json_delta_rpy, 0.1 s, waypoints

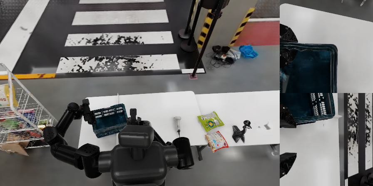R 398 13 285, 67 -3 -74, -4 -100 0, 53. L 429 367 208, 3 2 -100, 22 -98 -1, 14. Camera -190 -1 1524, 56 -4 -83, -8 -100 -1

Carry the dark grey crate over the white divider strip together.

{"right": {"position": {"x": -1.0, "y": 26.2, "z": -0.4}, "rotation": {"roll": 0.0, "pitch": 1.2, "yaw": 0.5}, "grip": 0.57}, "left": {"position": {"x": 2.0, "y": -5.4, "z": 2.9}, "rotation": {"roll": -0.6, "pitch": -0.1, "yaw": -6.0}, "grip": 0.00}}
